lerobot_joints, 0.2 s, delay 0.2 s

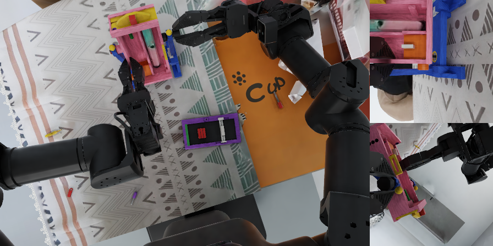R joints -48 -37 71 -42 -59 -71 73, 491 -115 186, 6 100 -2, 77 -4 63, 24. L joints -80 35 -109 -126 -84 14 -89, 466 34 139, 87 -4 -49, 5 100 0, 7. Camera 271 -55 808, -1 -1 -100, -31 -95 1
{"right_j1.pos": -47.7, "right_j2.pos": -37.2, "right_j3.pos": 70.7, "right_j4.pos": -41.9, "right_j5.pos": -59.0, "right_j6.pos": -71.3, "right_j7.pos": 72.6, "right_grip.pos": 23, "left_j1.pos": -80.4, "left_j2.pos": 34.8, "left_j3.pos": -109.4, "left_j4.pos": -125.9, "left_j5.pos": -84.3, "left_j6.pos": 14.0, "left_j7.pos": -88.8, "left_grip.pos": 7}

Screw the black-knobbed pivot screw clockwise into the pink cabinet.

{"right_j1.pos": -47.6, "right_j2.pos": -42.7, "right_j3.pos": 72.9, "right_j4.pos": -52.1, "right_j5.pos": -60.5, "right_j6.pos": -60.3, "right_j7.pos": 68.9, "right_grip.pos": 0, "left_j1.pos": -80.5, "left_j2.pos": 34.7, "left_j3.pos": -109.4, "left_j4.pos": -125.9, "left_j5.pos": -84.3, "left_j6.pos": 14.1, "left_j7.pos": -88.9, "left_grip.pos": 0}
